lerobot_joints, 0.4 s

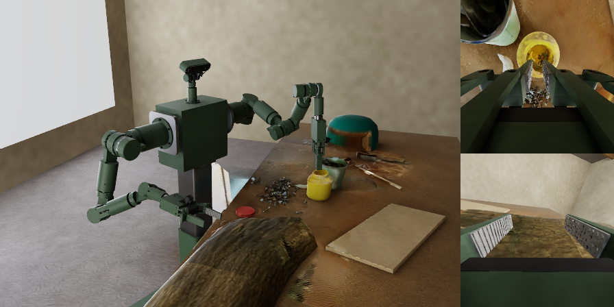R joints 86 -77 67 127 -30 -39 -153, 561 -401 131, 99 8 -7, 9 -99 14, 85. L joints -163 -107 113 -65 -22 131 -85, 593 251 149, 9 -2 -100, 72 -69 8, 18. Torso joints 357. Base. Camera 1446 -1314 841, -62 70 -34, 75 66 0
{"right_j1.pos": 85.6, "right_j2.pos": -77.3, "right_j3.pos": 67.4, "right_j4.pos": 126.6, "right_j5.pos": -29.7, "right_j6.pos": -39.0, "right_j7.pos": -152.6, "right_grip.pos": 100, "left_j1.pos": -163.5, "left_j2.pos": -106.6, "left_j3.pos": 112.8, "left_j4.pos": -64.6, "left_j5.pos": -21.8, "left_j6.pos": 130.7, "left_j7.pos": -85.0, "left_grip.pos": 21, "t1.pos": 356.7, "forward.pos": 0.0, "left.pos": 0.0, "turn_left.pos": 0.0}

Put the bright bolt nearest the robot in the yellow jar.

{"right_j1.pos": 85.6, "right_j2.pos": -77.3, "right_j3.pos": 67.4, "right_j4.pos": 126.6, "right_j5.pos": -29.7, "right_j6.pos": -39.0, "right_j7.pos": -152.6, "right_grip.pos": 100, "left_j1.pos": -163.1, "left_j2.pos": -107.5, "left_j3.pos": 111.8, "left_j4.pos": -66.2, "left_j5.pos": -19.9, "left_j6.pos": 132.0, "left_j7.pos": -84.8, "left_grip.pos": 21, "t1.pos": 356.7, "forward.pos": 0.0, "left.pos": 0.0, "turn_left.pos": 0.0}
